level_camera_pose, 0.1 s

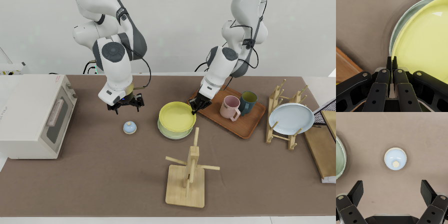R -163 718 528, -1 100 8, -99 0 -17, 87. L 148 810 597, -30 95 -13, -89 -32 -31, 4. Camera 881, 2 81 59, 100 -2 0
R459679382499600508401500483087 L537703399470595487411468469004

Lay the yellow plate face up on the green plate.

R459680382499600508401500483087 L535703398469594488412466467000
